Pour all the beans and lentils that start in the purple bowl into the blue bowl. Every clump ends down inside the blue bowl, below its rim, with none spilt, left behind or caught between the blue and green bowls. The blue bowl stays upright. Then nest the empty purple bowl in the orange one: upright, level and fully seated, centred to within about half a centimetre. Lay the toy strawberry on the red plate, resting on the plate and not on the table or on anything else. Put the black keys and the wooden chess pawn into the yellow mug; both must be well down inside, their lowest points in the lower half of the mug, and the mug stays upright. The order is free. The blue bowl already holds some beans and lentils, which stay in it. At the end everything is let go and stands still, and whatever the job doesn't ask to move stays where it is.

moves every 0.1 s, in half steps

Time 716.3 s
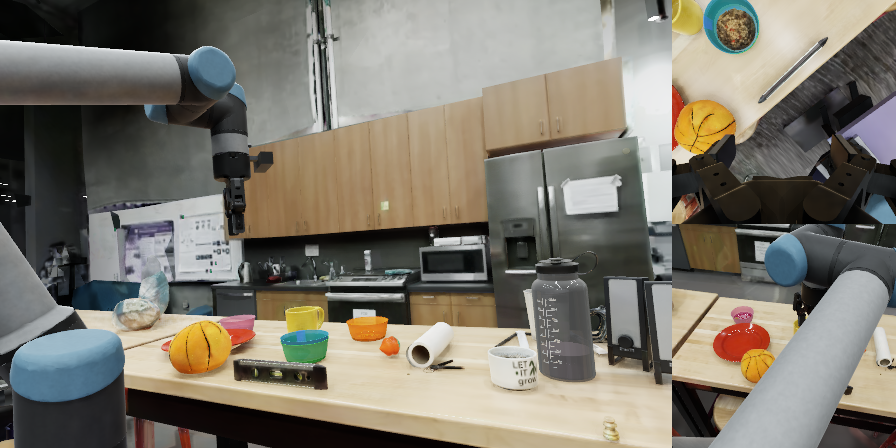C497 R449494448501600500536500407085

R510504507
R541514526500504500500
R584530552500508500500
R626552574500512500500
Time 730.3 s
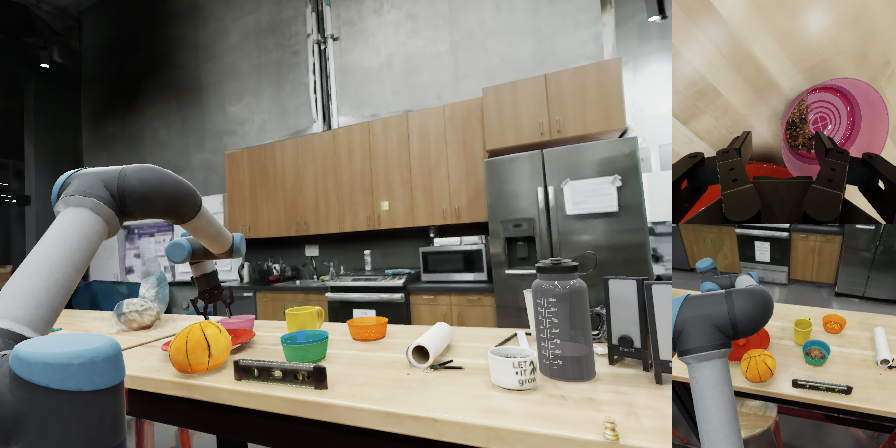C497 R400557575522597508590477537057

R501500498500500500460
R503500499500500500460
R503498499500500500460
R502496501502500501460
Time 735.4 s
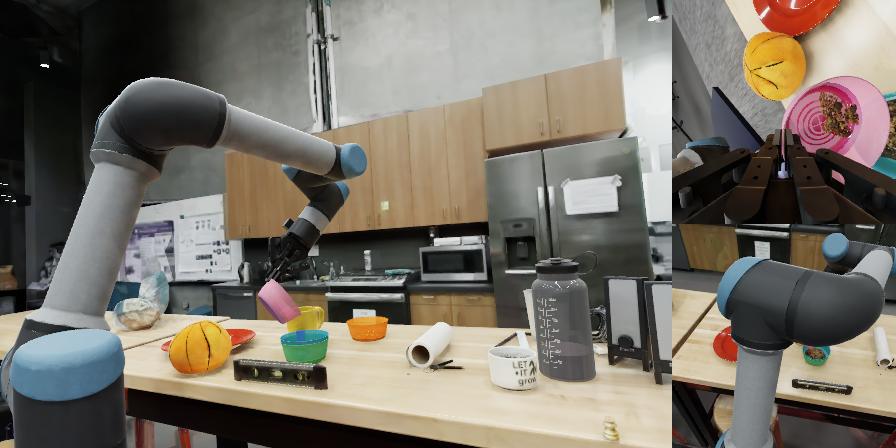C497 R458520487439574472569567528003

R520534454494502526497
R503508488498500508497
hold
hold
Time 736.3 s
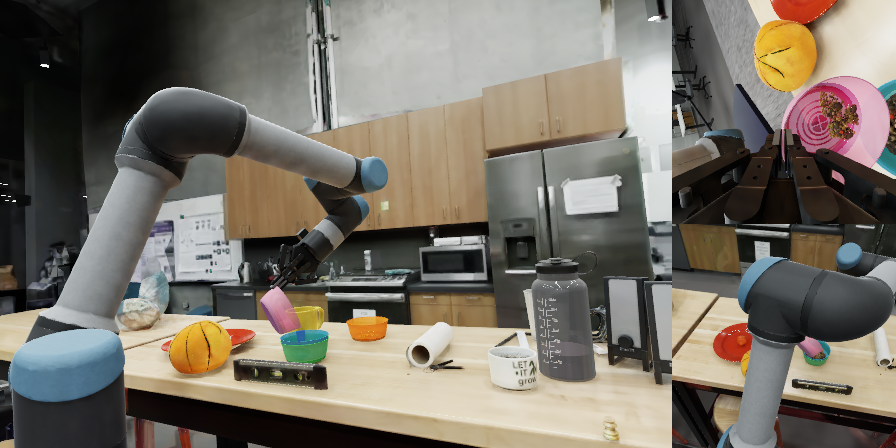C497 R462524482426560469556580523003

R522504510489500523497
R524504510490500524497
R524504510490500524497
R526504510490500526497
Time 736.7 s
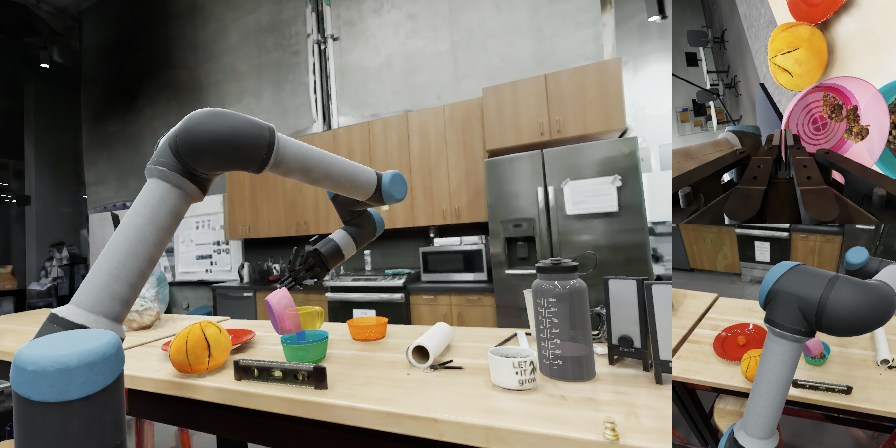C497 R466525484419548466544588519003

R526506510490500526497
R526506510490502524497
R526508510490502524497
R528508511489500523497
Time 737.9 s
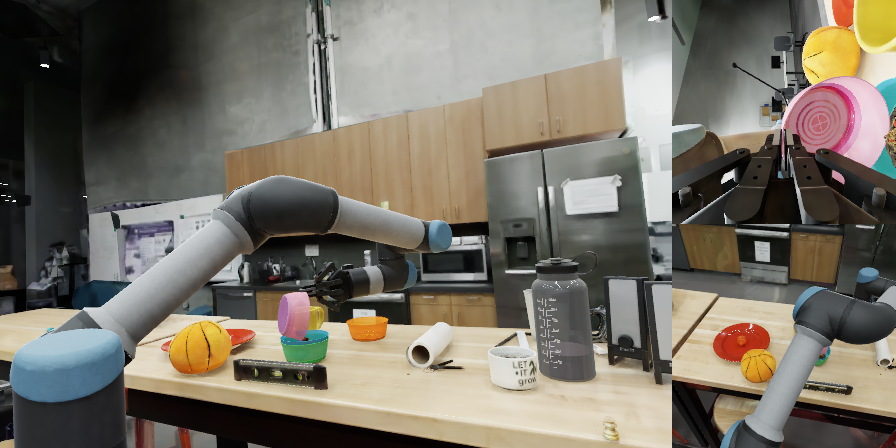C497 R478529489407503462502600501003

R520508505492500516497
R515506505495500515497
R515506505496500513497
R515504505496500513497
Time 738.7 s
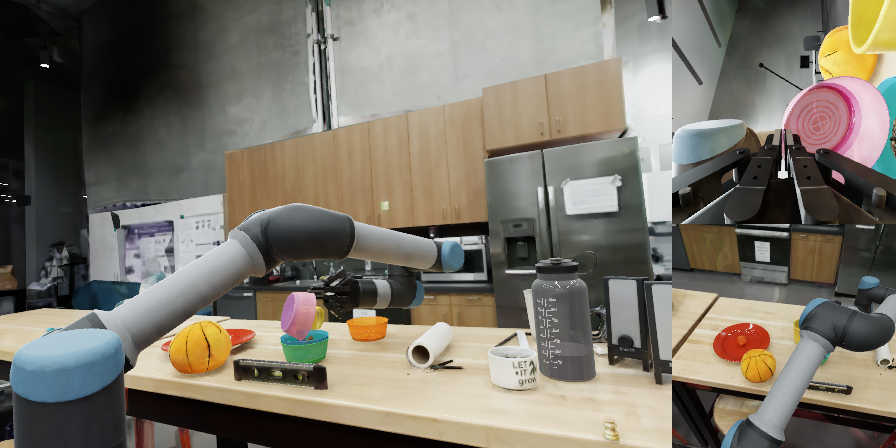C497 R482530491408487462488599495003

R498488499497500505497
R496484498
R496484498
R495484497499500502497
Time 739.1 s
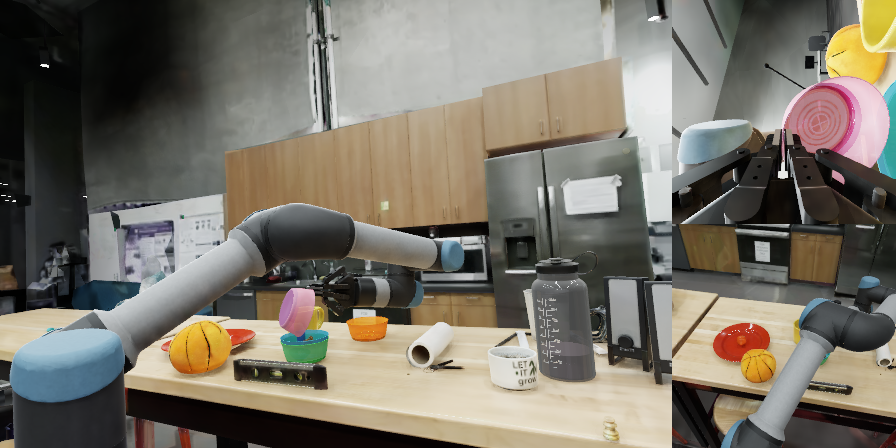C497 R482528490409484463485599494003

R495482497500500504497
R496484498
R498490499
R498494499
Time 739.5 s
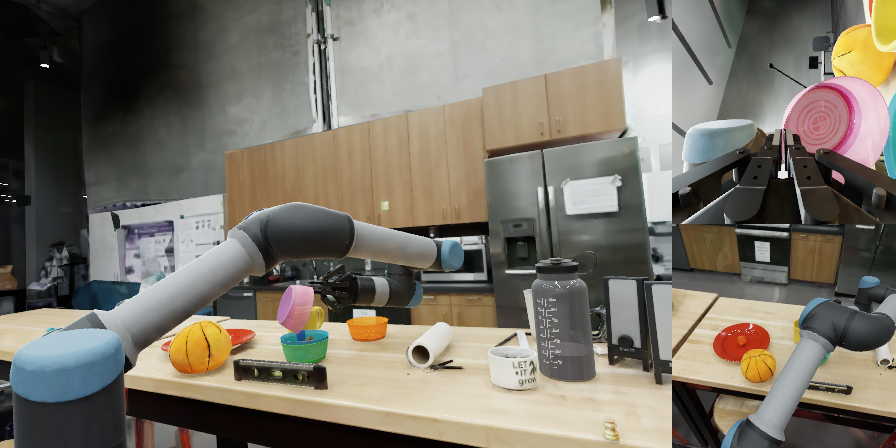C497 R481526490409482463483598494003

R498496499
R498494499
R500494500
R500496500
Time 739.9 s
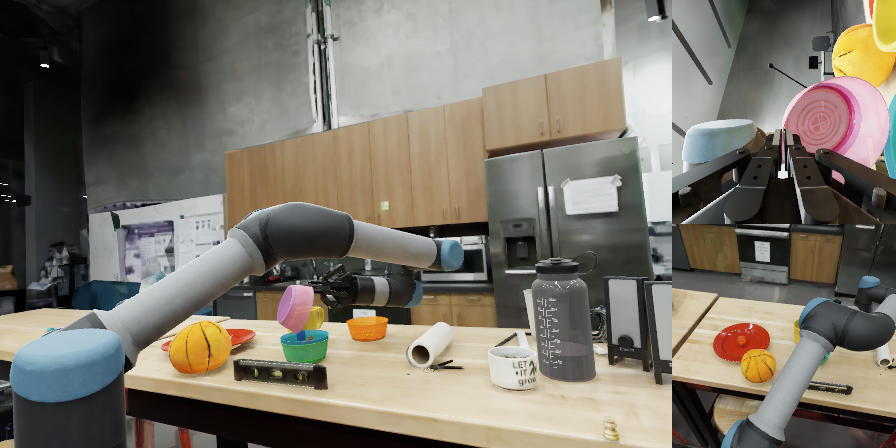C497 R481526490409482463483598494003

hold
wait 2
R497498501500498496497
R497496501497498483497
R496492505496498467497
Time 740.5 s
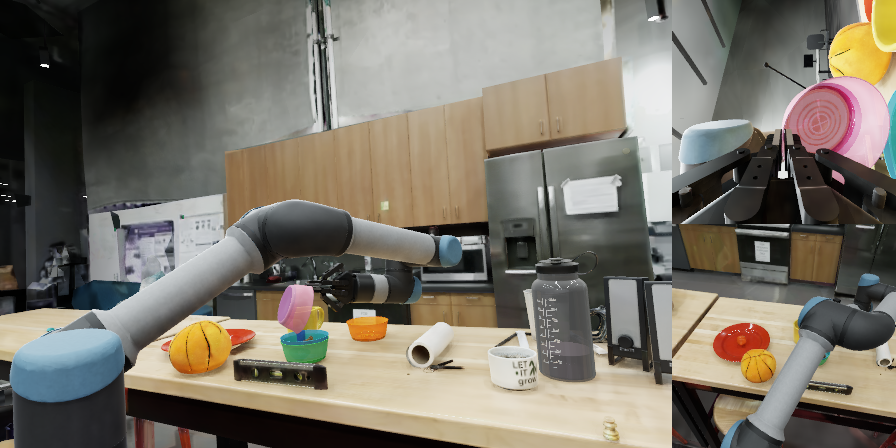C497 R481526490408488462490599493003

R497486507494498453497
R498480513491500440497
R505472518489506430497
R510464525491512422497
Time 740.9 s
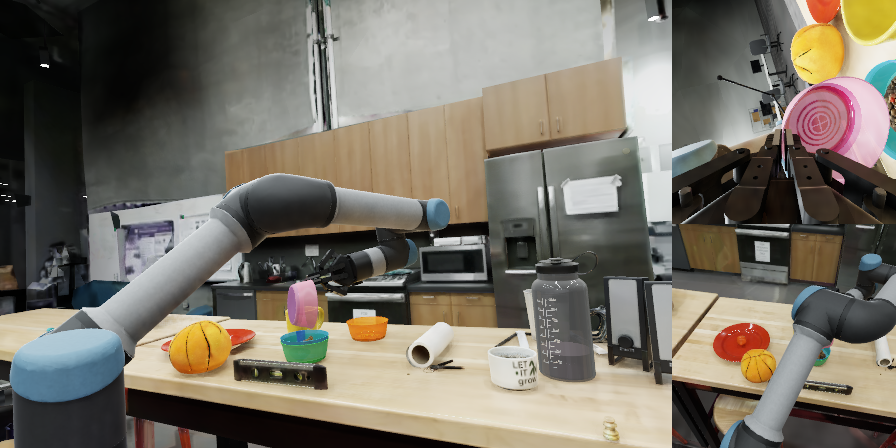C497 R481522493410521463527595488003

R518454531492520420497
R520444536495526422497
R524434538498532426497
R524428538501534434497
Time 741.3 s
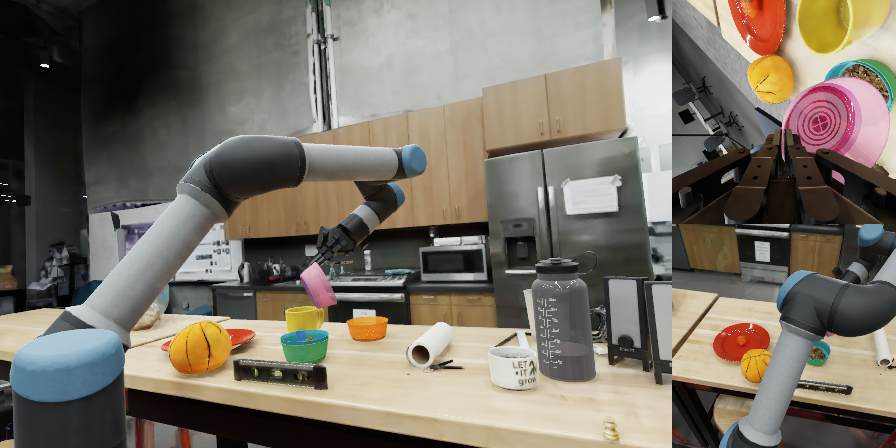C497 R485511499425562475566572478003

R525426536504534442497
R520430532505532453497
R513442524506526465497
R506462514503516479497
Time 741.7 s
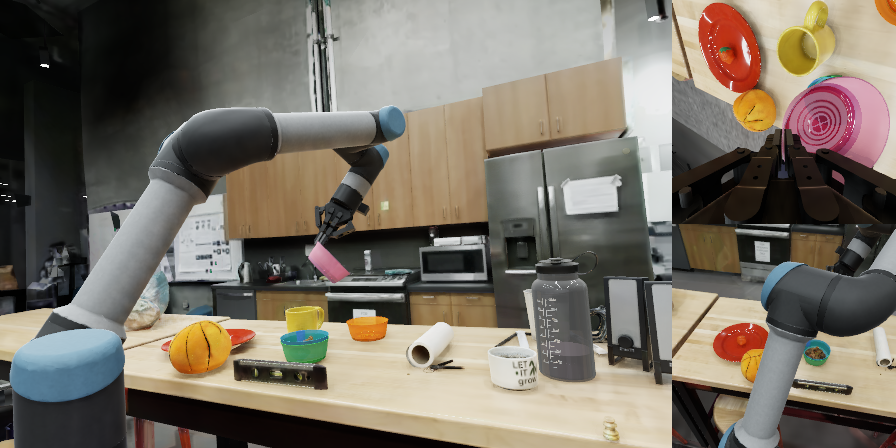C497 R489500504442581490579552466003

R504484506502508492497
hold
hold
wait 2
R503508504499500497497
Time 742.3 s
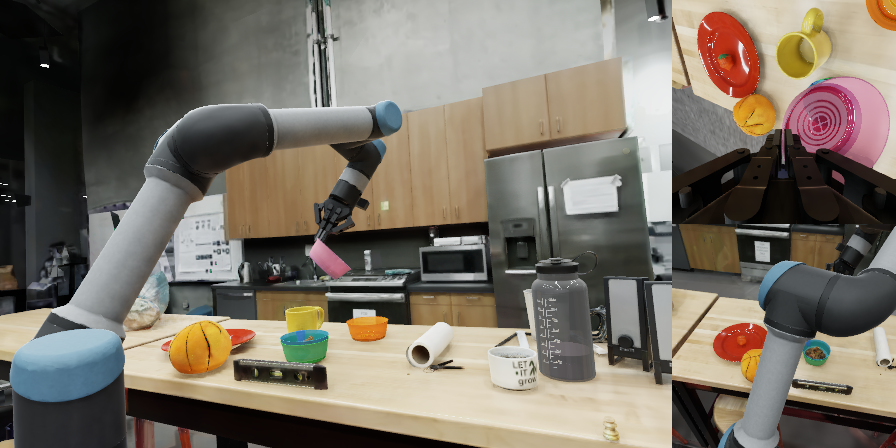C497 R489498505444582491579550465003

R510524512495500491497
R521548521491500482497
R530572535486502473497
R538592545486504464497
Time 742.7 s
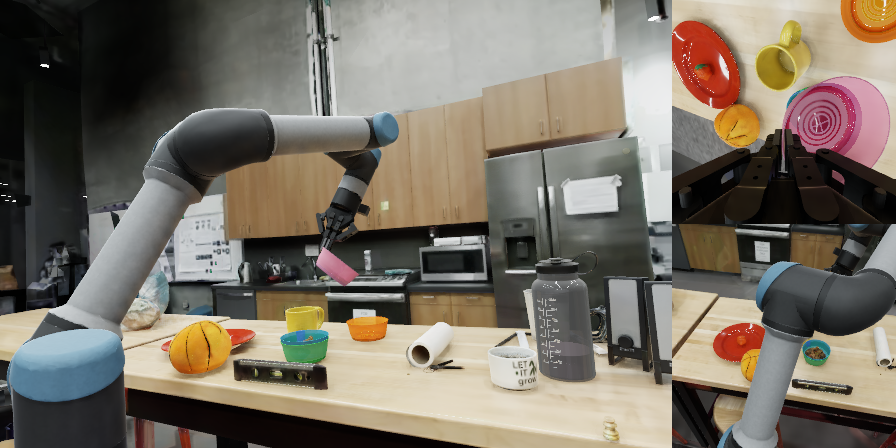C497 R493506509455588487584538462003

R544604557487508458497
R545610564487510454497
R544610570489514450497
R540606573491516449497
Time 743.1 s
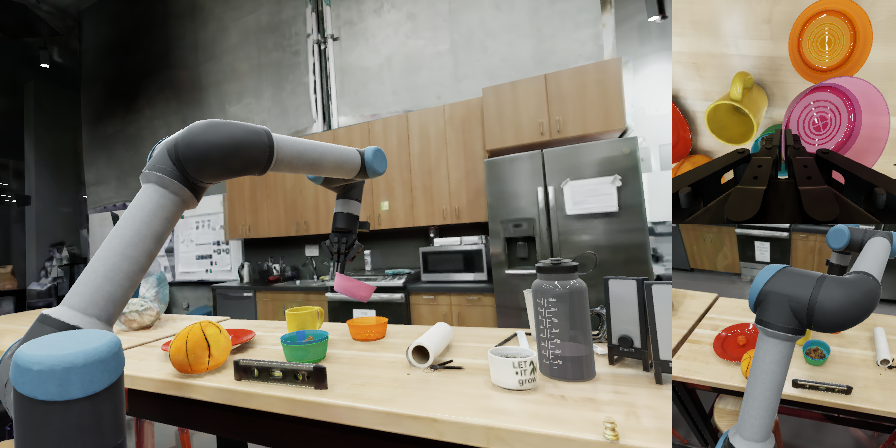C497 R501524520482597483588508454003

R536596573498516450497
R529584569500516453497
R521572561503516457497
R515560552504516464497
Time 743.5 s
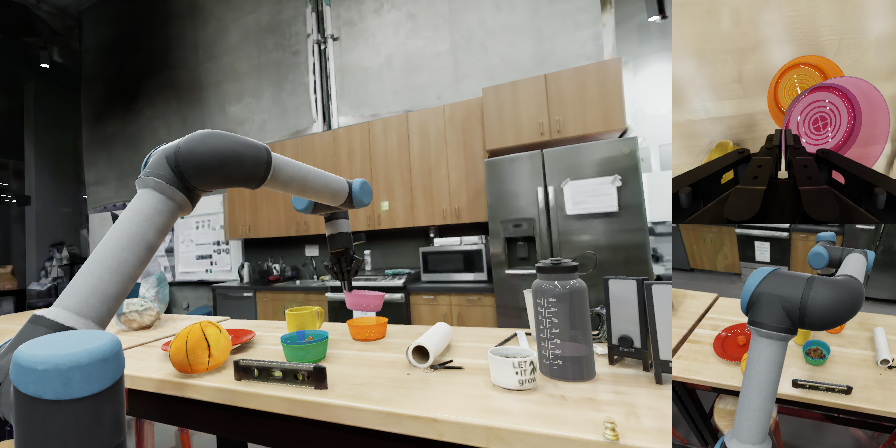C497 R506537532509598485582484445003

R509546540504512473497
R506532525503508486497
R501520512501504494497
R499514502
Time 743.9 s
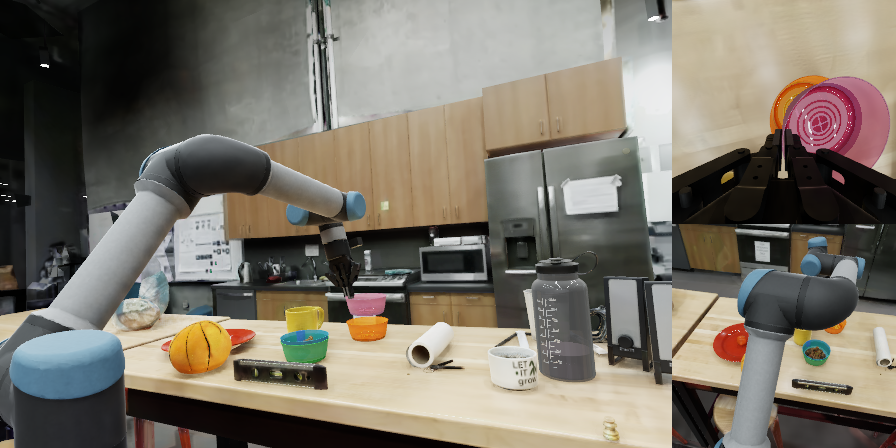C497 R507541537518597486577477440003

R498512499
R500510500
R500508500
R500508500
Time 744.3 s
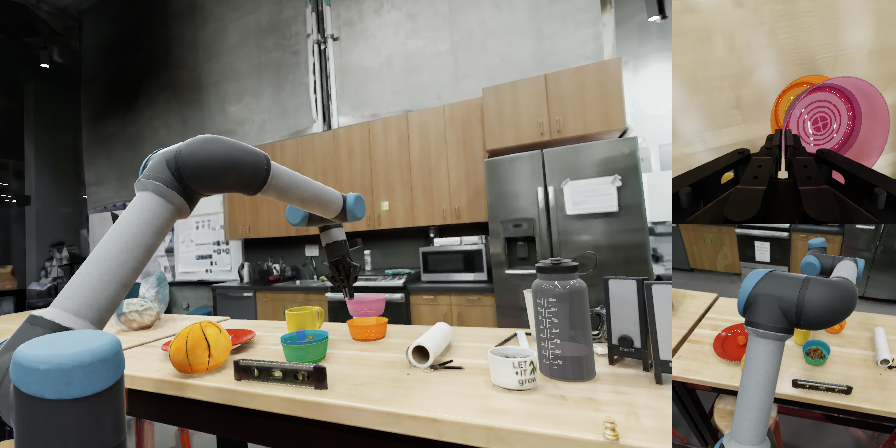C497 R507541537518597486577477440003

R500504500
R500504500
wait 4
R499528502
R499574502
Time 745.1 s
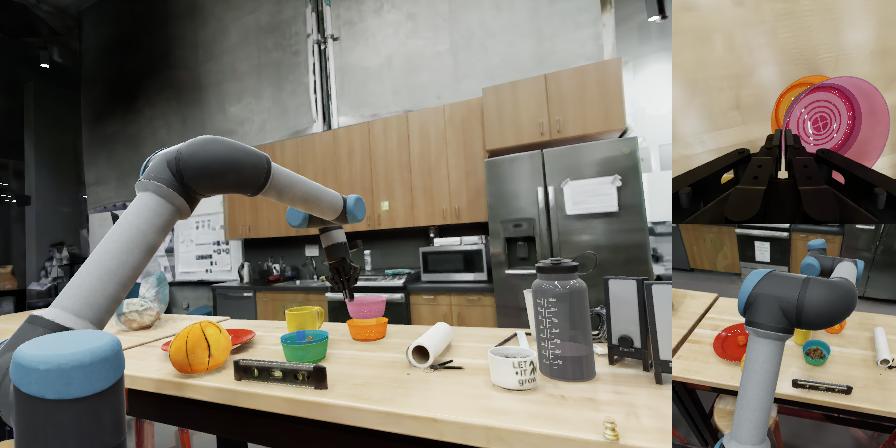C497 R507544537518597486577477441003

R497594501
R498562499
R498520499
hold
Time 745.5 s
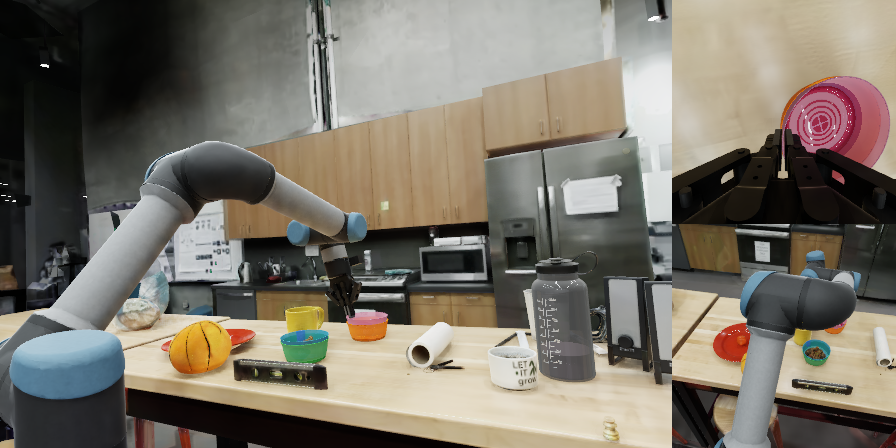C497 R507554537518597486577477441003

hold
hold
R500500500500500500514
R500500500500500500511
R501500498500500500511
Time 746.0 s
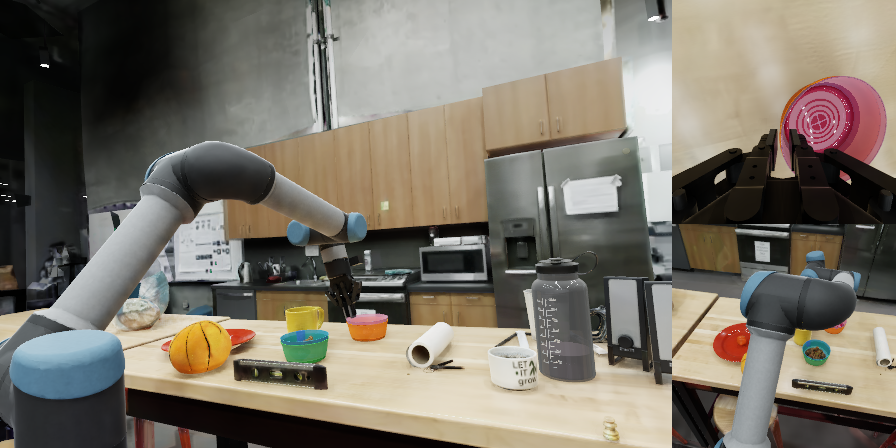C497 R507554537518597486577477441013

hold
R500490500
R502478501
R502470501500500500516
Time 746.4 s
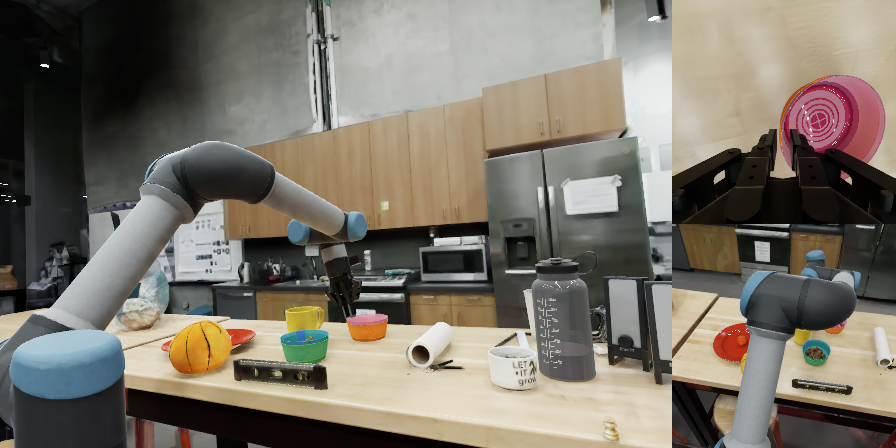C497 R507553537518597485577477441014

R502466501500500500516
R502464501501500498516
R502462501
R502470501
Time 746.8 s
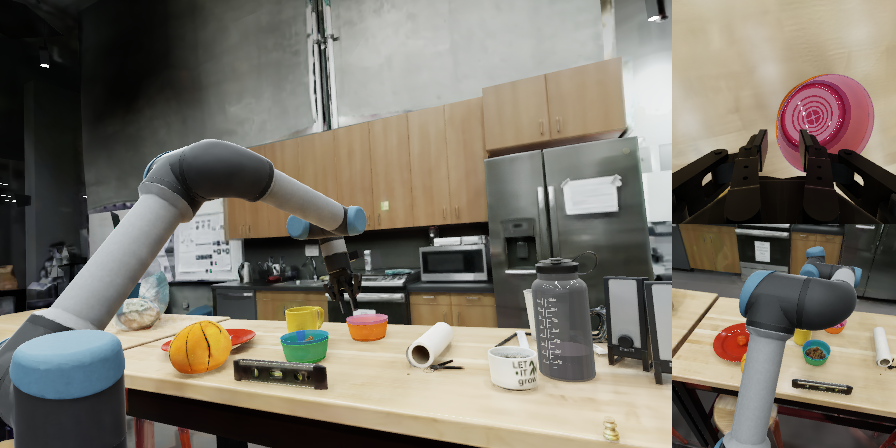C497 R507550537518597485577477441030

R502478501
R501484503
R501486503
R502490501
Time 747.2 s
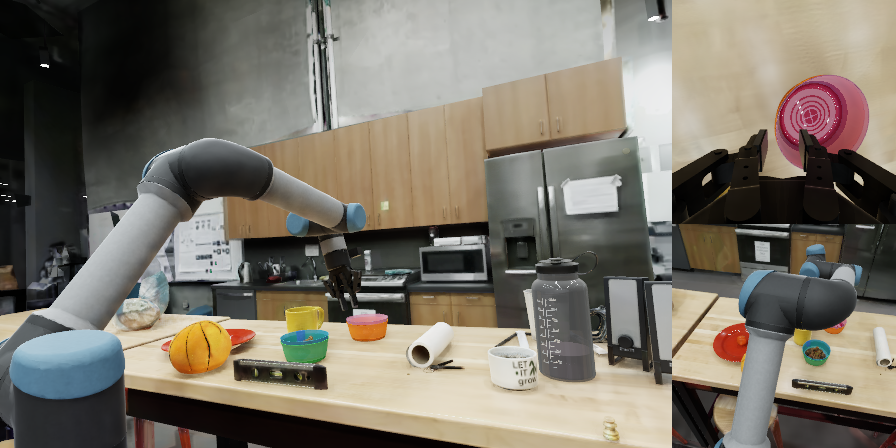C497 R507548537518597485577477441030

R500494500
hold
hold
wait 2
R510492480503508499500
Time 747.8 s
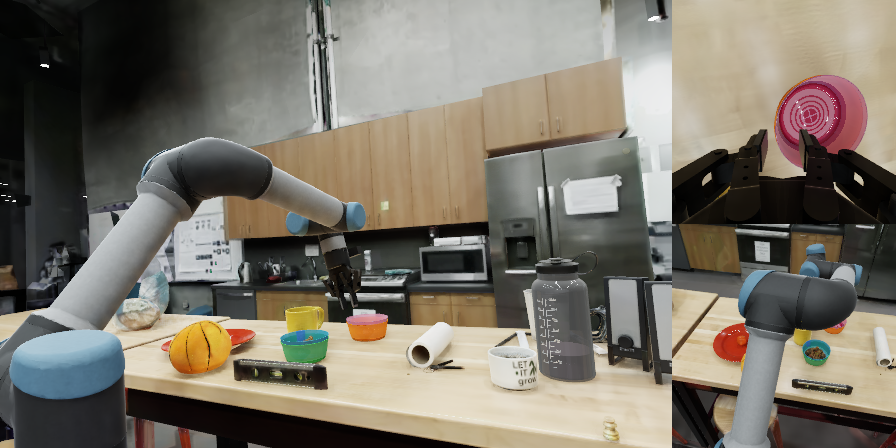C497 R507547537519597486577477440030

R524480441507522495500
R530476424511528492500
R519484447507518495500
R506496483503506499500
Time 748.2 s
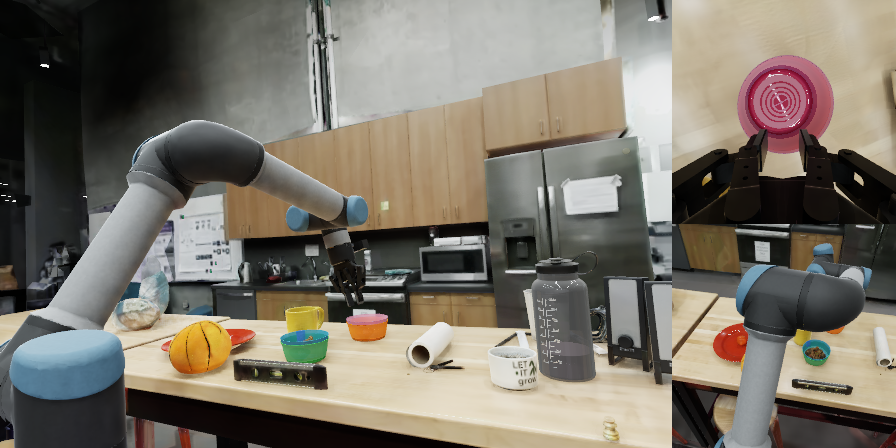C497 R511543527520597488568477430030

hold
hold
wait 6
R509504491501504498500
R534506463504516495500
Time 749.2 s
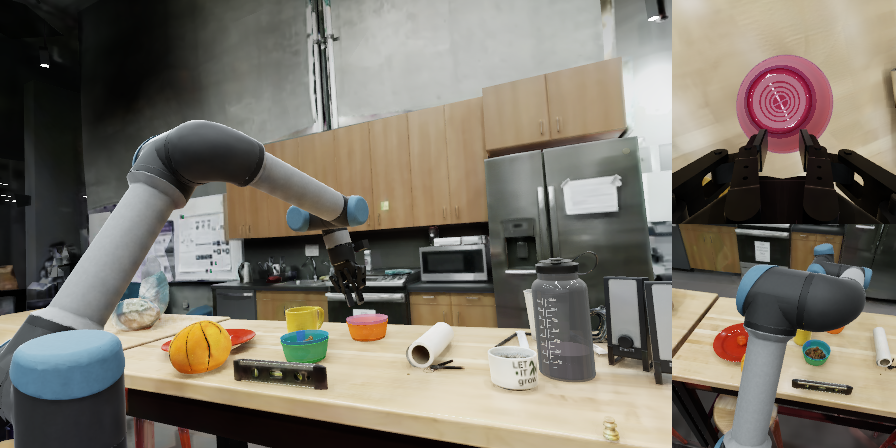C497 R512544526520597488567477429030

R565508420512534490500
R589508376518550486500
R600508340522562482500
R597510314524570478500
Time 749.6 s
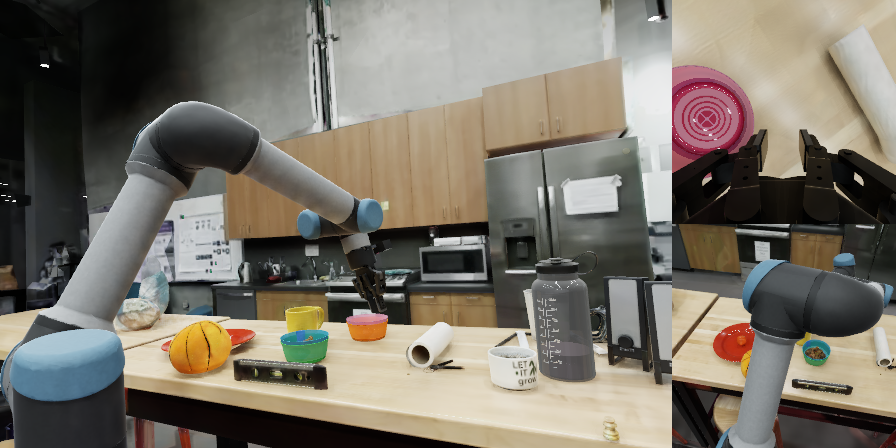C497 R525546508524597491545480413030

R584510299525574476500
R565510296525574476500
R546506304522570477500
R526506328519560478500
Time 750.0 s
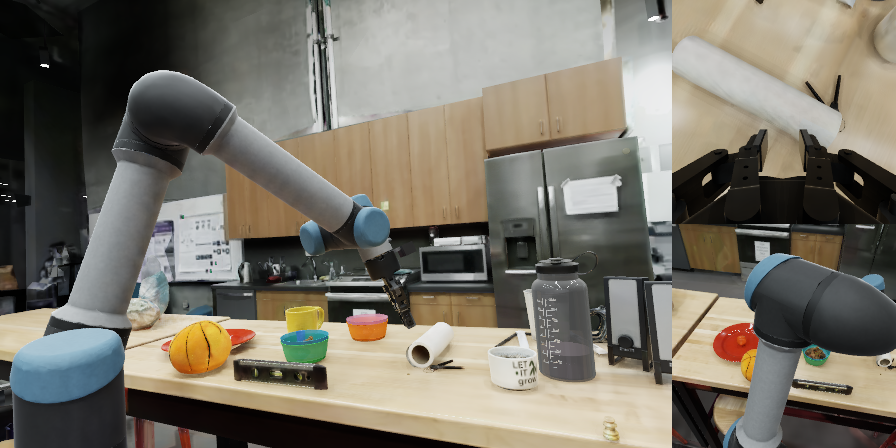C497 R538549468535593491494493400030

R511504367515546483500
R503502415510530489500
R500498462504514495500
R498496490
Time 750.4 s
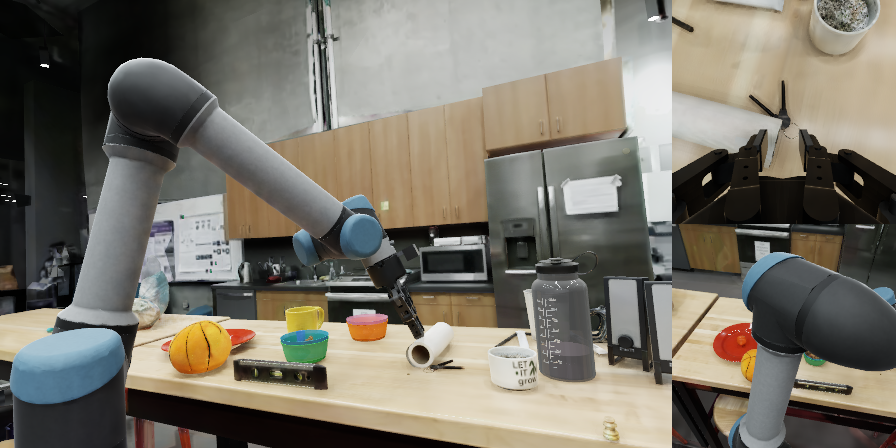C497 R539550453539592490476500403030

R498496499
R498496499
R498496499
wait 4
R541518493
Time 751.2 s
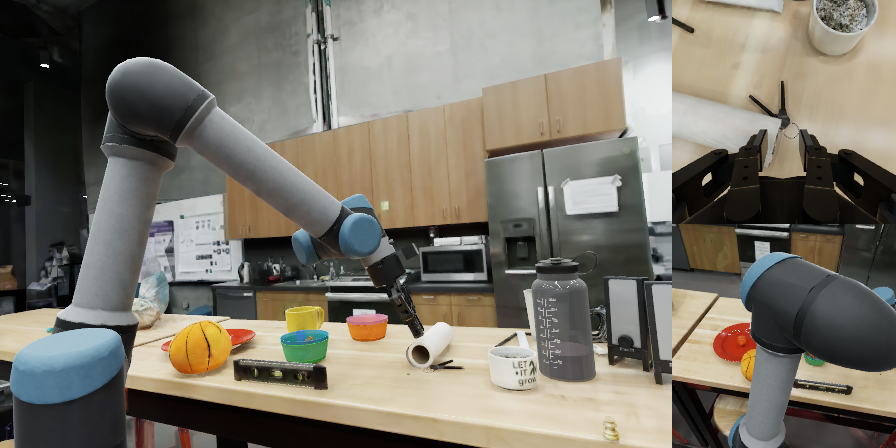C497 R540550453539592490476500403030

R613556477
R644576465
R594554475
R529520492
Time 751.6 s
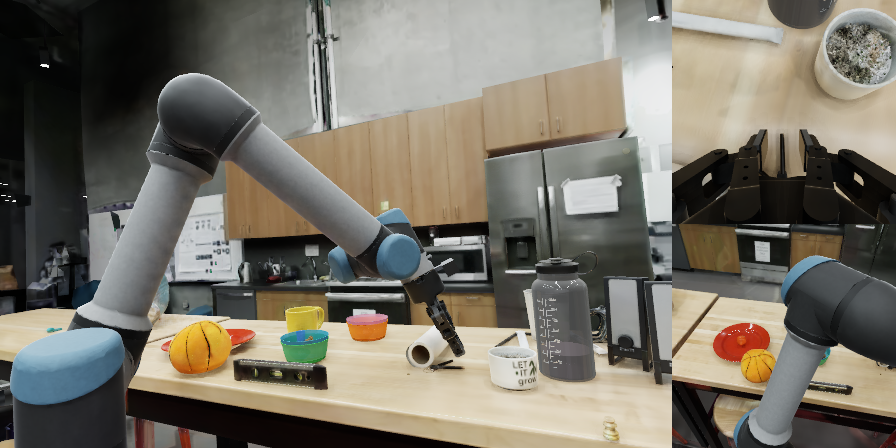C497 R558559449539591490476500403030

hold
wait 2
R502516501
R502538501
R502548501
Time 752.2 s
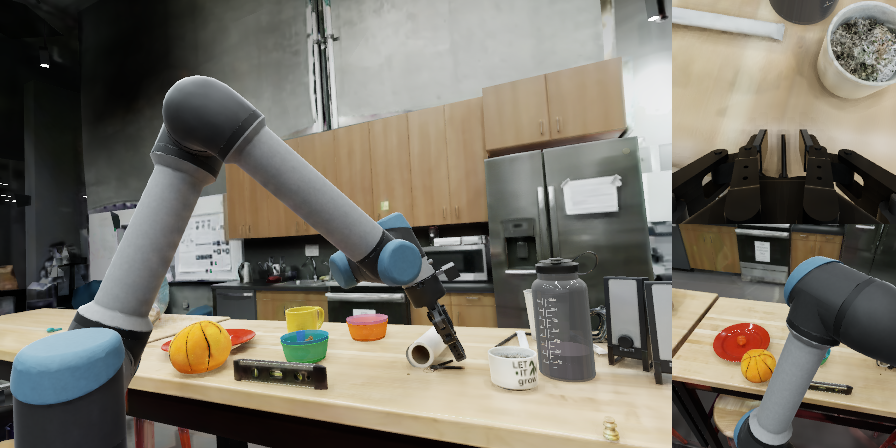C497 R558563449539591490476500403030

R498534499
R498514499
R498504499
hold
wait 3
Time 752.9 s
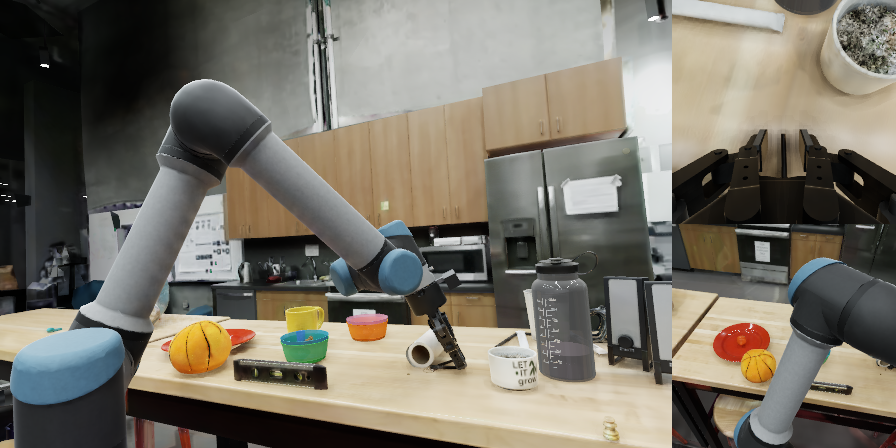C497 R558565449539591490476500403030

R498502499500500500470
R498502499500500500470
R498502499500500500471
R500500500500500500485
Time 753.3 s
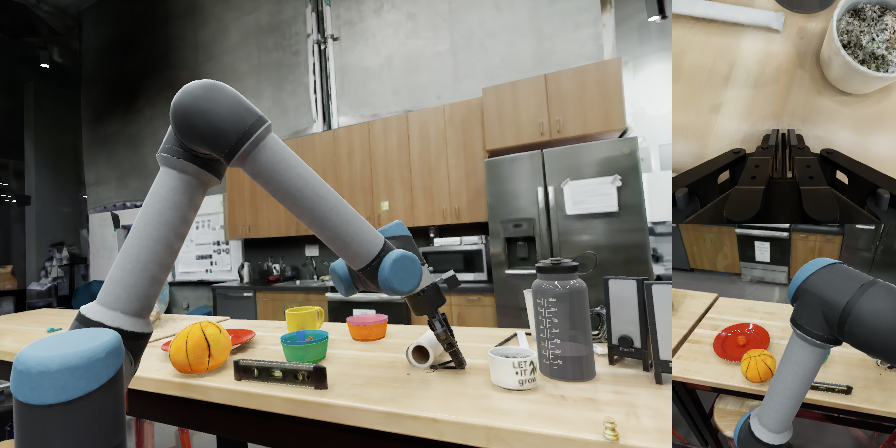C497 R558566449539591490476500403008

R500500500500500500492
R500500500500500500492
R500500500500500500492
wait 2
R500498500
R500496500
R500494500
R500494500
R500494500
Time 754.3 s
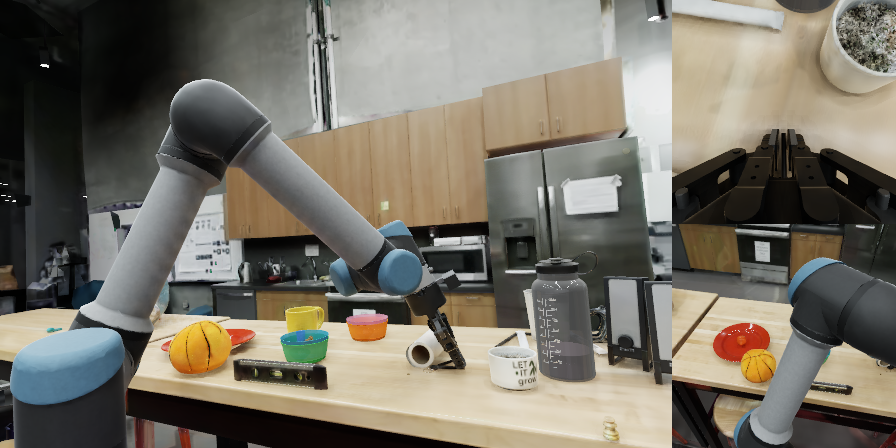C497 R558566449539592490476500403008

R500494500
R502494501
R502494501
R500496500
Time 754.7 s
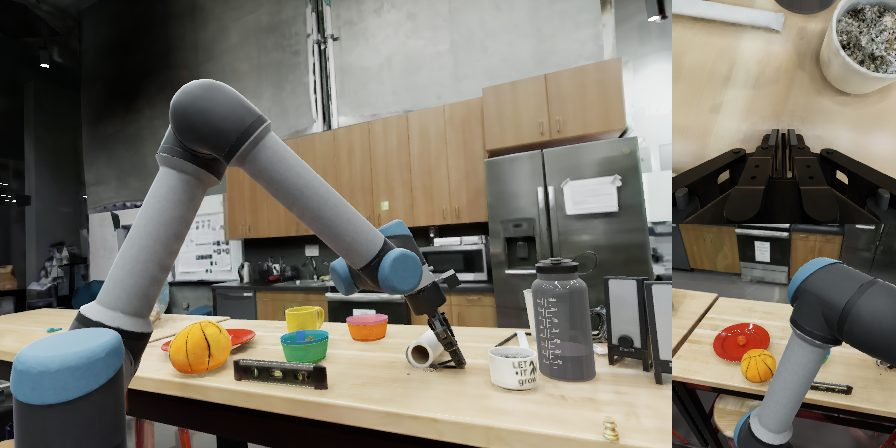C497 R558565449539592490476500403008

hold
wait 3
R522498491
R560498471
R576500461
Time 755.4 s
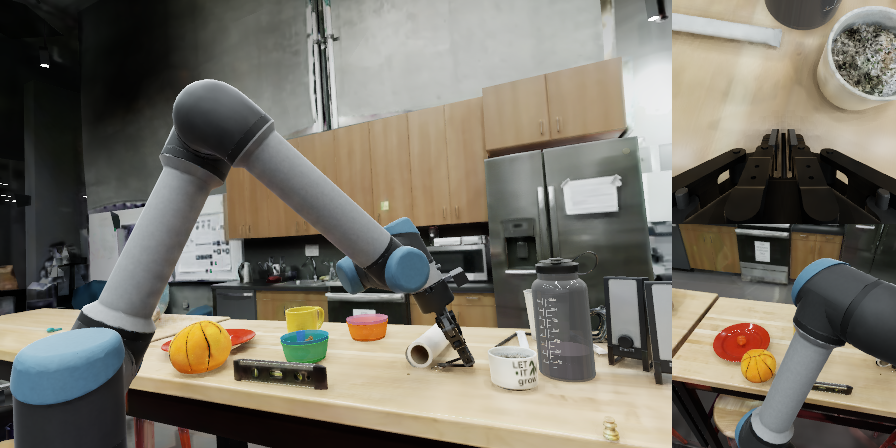C497 R564564446540591490476500403008

R550506471
R514508489
R501508498
R500506500
R500506500
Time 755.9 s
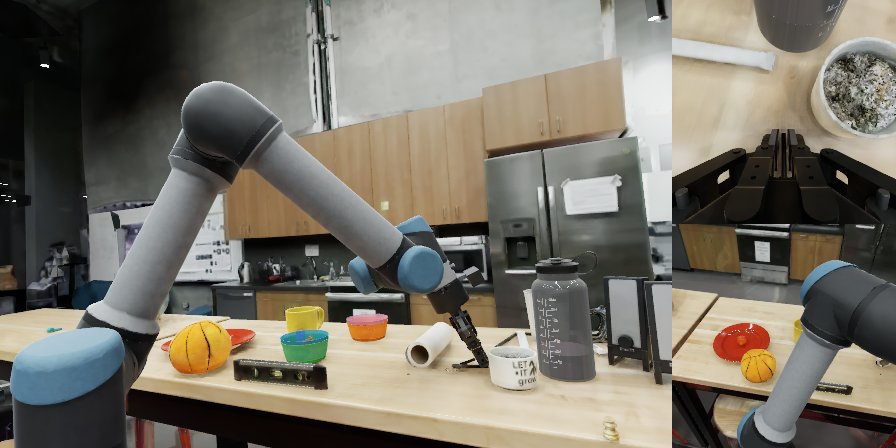C497 R568564444540591490476500403008

R498506499
R500504500
hold
hold
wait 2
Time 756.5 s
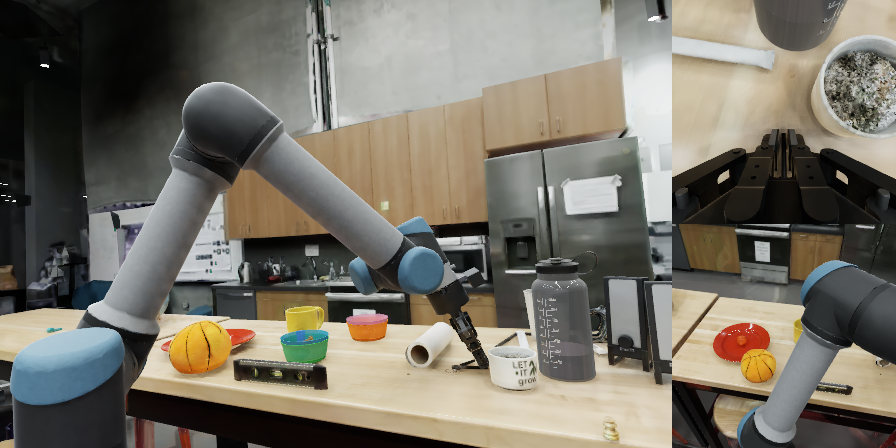C497 R568565444539591490476500403008

R500500500500500500522
R500500500500500500522
R497492501500500500522
R496484500500500500512
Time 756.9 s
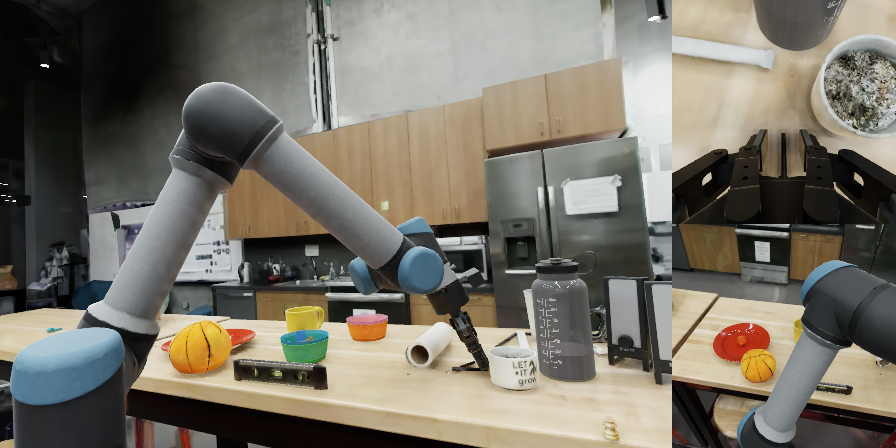C497 R568565444539592490476500403030

R490476502
R488472503
R481472507
R477472507
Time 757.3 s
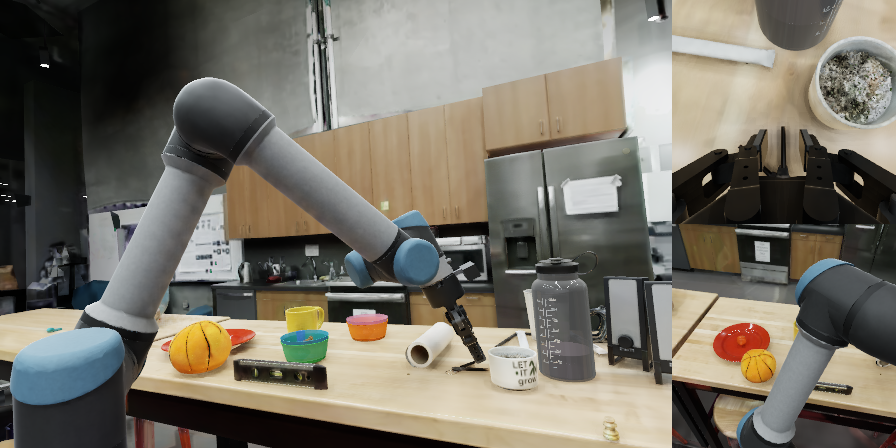C497 R566561444539592490476500403030

R481480507
R490486502
R497494501
R498494499
R497494501
R498494499
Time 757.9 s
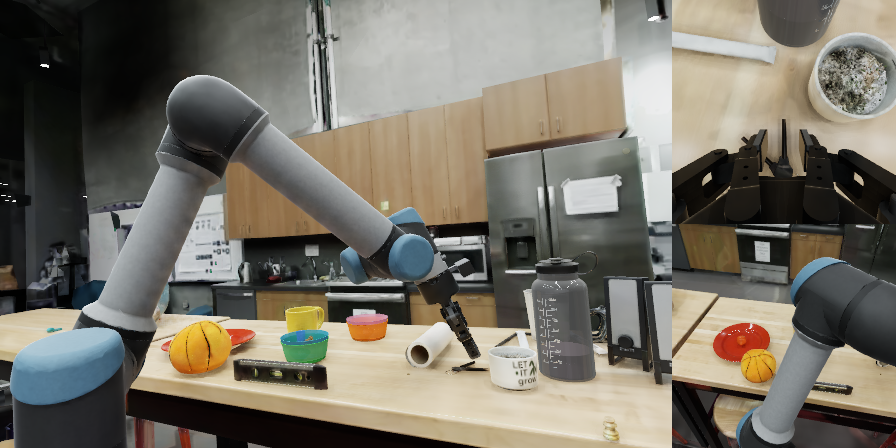C497 R564559445539592490476500403030

R500496500
hold
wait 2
R492506503500492500500
R476526508500474504500
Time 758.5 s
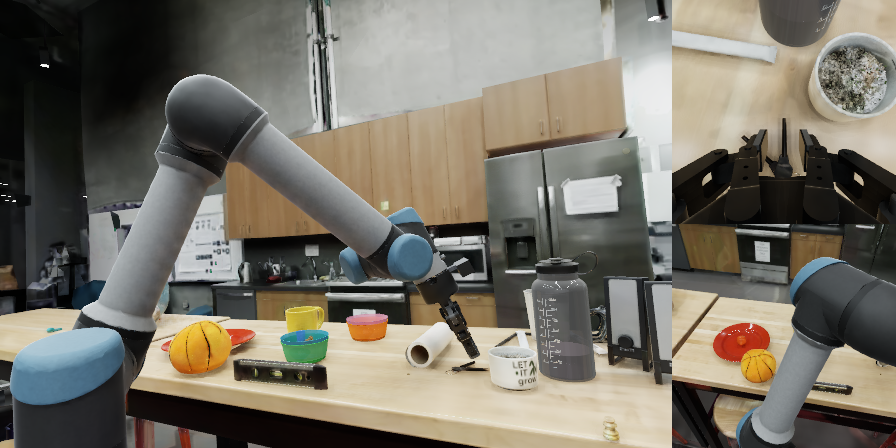C497 R563560445539592491479500402030

R460542514501460507500
R463540513502462505500
R479520506501480503500
R495506502500494500500
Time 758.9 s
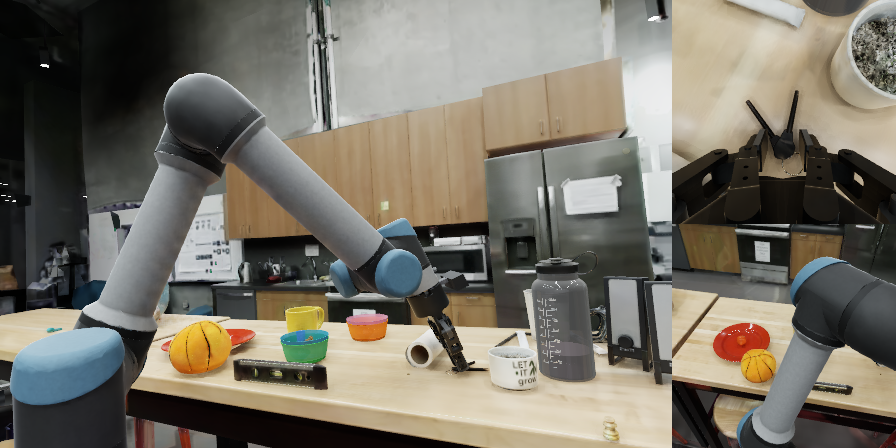C497 R557566447537593499498500400030

hold
hold
hold
hold
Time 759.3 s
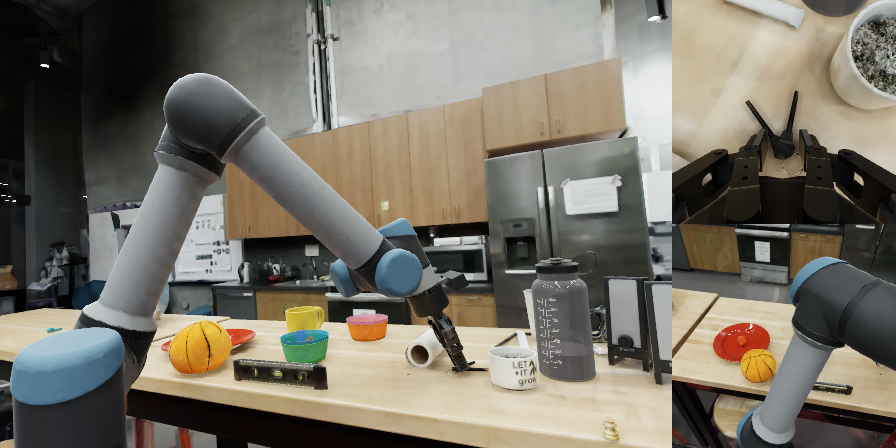C497 R557566447537593499497500400030

R500500500500500500470
R500500500500500500470
R500500500500500500470
R500500500500500500481
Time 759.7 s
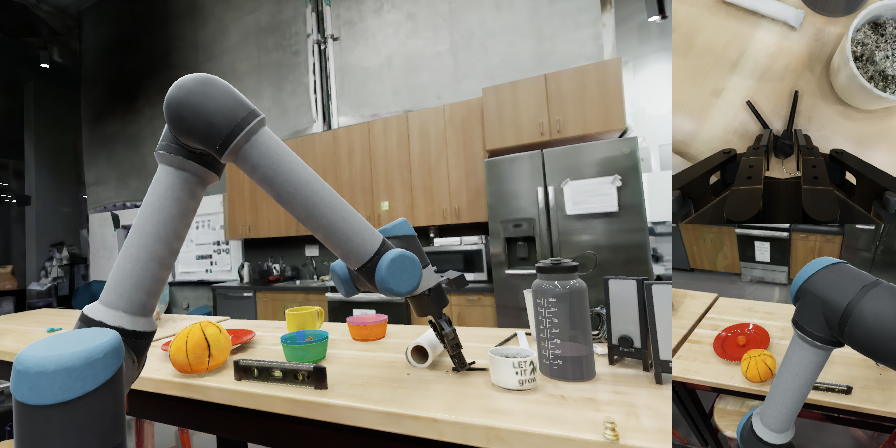C497 R558566447537593499497500400020

R500500500500500500481
R500500500500500500481
R500496500
R500494500
R500488500
R502482501
R503484499
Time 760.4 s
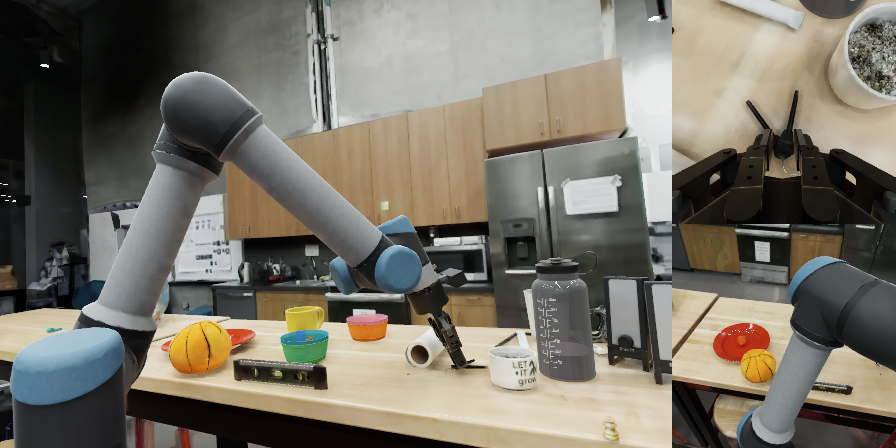C497 R557564447537593499497500400020

R503490499
R502496501
R502496501
R502496501
R502496501
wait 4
R500492504
R498476513503502504490
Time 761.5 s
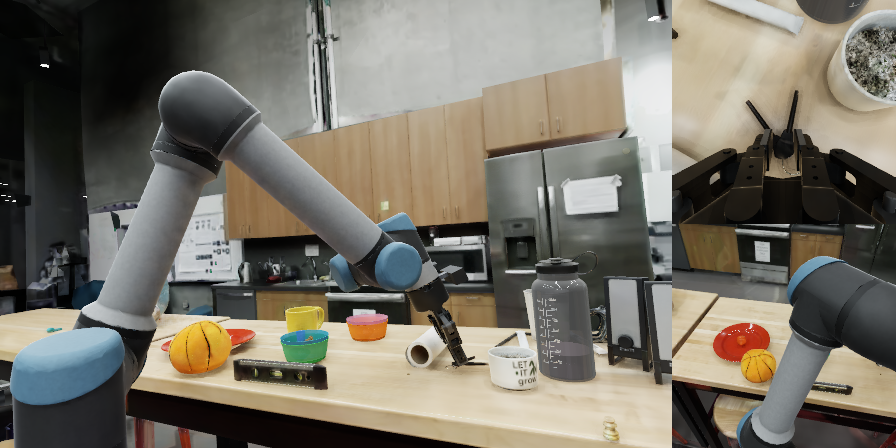C497 R558562447537593499497500400020

R495448524503504508490
R490420535504506511490
R480396541503508512490
R469380545504510515490
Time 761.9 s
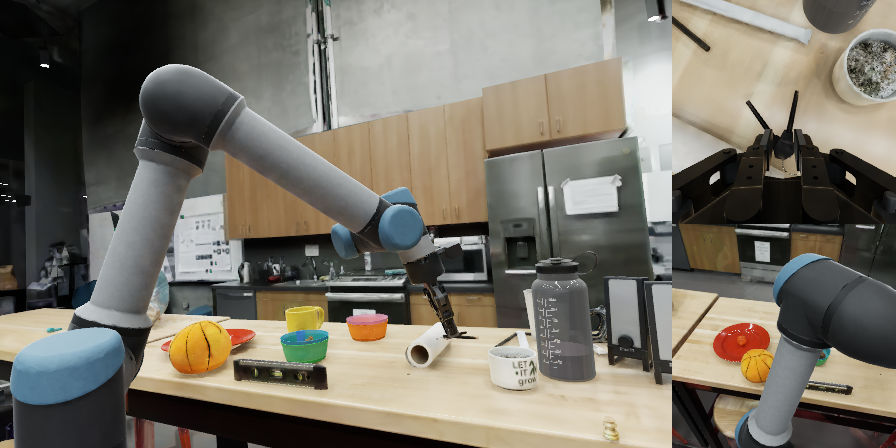C497 R555548453531595499493501400020

R457370543504510515490
R448366539504510515490
R440372531502510514490
R442386523501508512490
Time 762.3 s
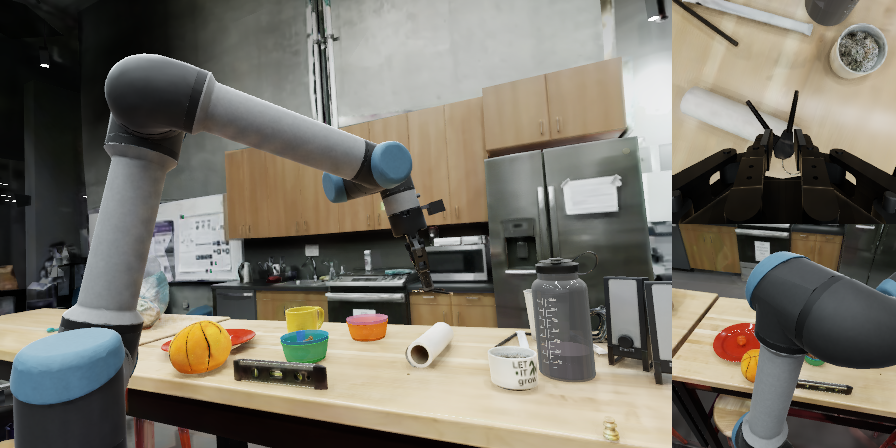C497 R546524459521598499487502401020

R449410518500506509490
R466442510500504504490
R484474506
R496496503
